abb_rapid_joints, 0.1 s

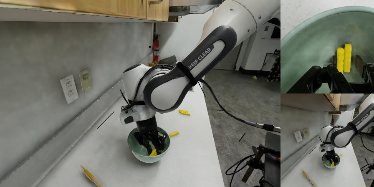R joints -4 43 27 -99 -18 123 -67, 548 215 28, -27 -4 -96, -95 -14 27, 34. Camera 344 542 484, 58 -68 -45, -77 -64 -1
MoveAbsJ [-4.1,43.3,27.3,-99.4,-18.1,122.6,-67.4], vmax, fine, tool0;
g_MoveTo 33.6;

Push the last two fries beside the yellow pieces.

MoveAbsJ [-4.4,43.2,27.2,-100.9,-18.3,124.5,-67.4], vmax, fine, tool0;
g_MoveTo 0.0;
